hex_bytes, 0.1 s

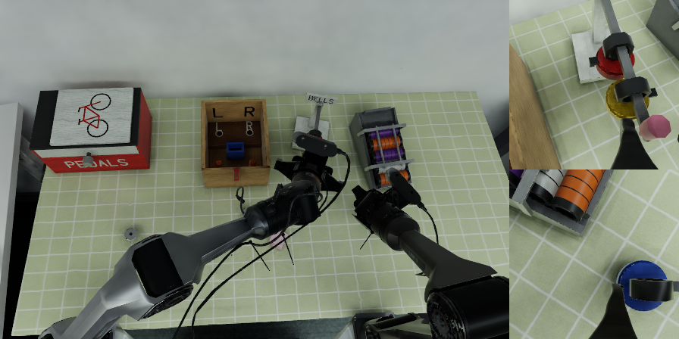R 320 842 275, 36 90 26, 57 2 -82, 52. L 159 772 366, 26 71 65, 93 0 -37, 36. Camera 909, 4 91 42, 100 -4 0

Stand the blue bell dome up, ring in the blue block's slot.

7FF7FA82C8008008007A27F67F87848078007F9A2D
